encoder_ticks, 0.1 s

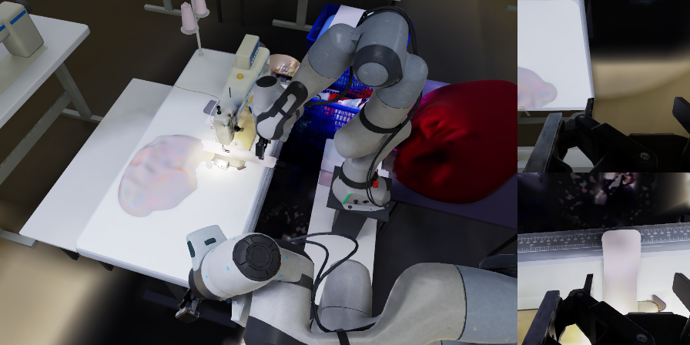R joints -51 -6 46 -162 17 156 -19, 360 -327 69, -1 5 -100, 5 100 5, 87. L joints 4 -62 7 -159 1 125 9, 349 335 394, 46 -1 -89, 1 100 0, 88. Camera 136 519 1184, 16 -55 -82, -96 -28 0
1465,1976,2569,210,2246,3818,1834,87,2096,1345,2123,237,2063,3475,2149,88

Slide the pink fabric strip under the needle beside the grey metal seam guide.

1541,1776,2514,210,2330,3657,1771,88,2096,1345,2123,237,2063,3475,2149,88
